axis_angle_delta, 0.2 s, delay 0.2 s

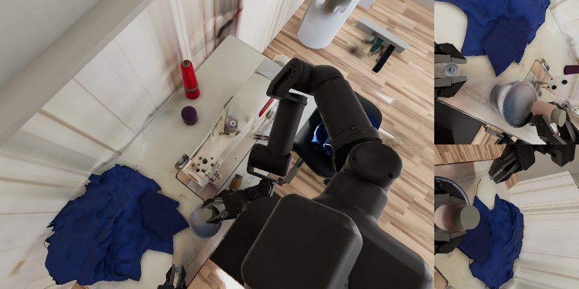R 212 47 144, 46 80 -38, 86 -51 -3, 40. L 182 252 114, 38 -52 -77, -80 -60 1, 20. Camera 202 12 951, 15 -21 -97, -80 -60 0

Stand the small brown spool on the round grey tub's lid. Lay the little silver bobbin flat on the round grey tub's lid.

right position: 1.7 1.9 -0.2; rotation: -0.89 0.08 -0.45 3.2; gripper: 2.9
left position: 0.0 0.0 0.0; gripper: 0.7
